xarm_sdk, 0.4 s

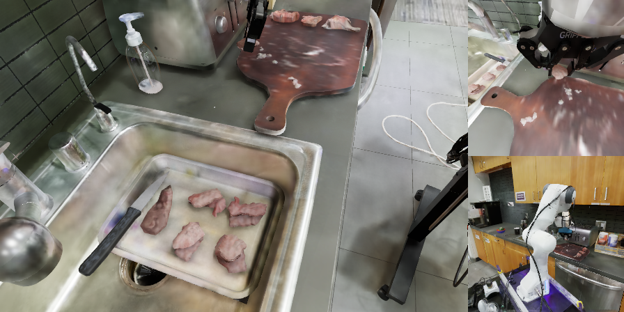R 575 298 82, 21 14 -97, 52 -85 -1, 43. Camera 252 797 422, 39 -49 -78, -83 -56 -7
arm.set_servo_cartesian([574.5, 297.7, 81.9, -179.6, -14.7, 31.4])
arm.set_gripper_position(417)

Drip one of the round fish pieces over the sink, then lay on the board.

arm.set_servo_cartesian([584.1, 227.9, 91.7, -181.2, -15.2, 30.3])
arm.set_gripper_position(21)
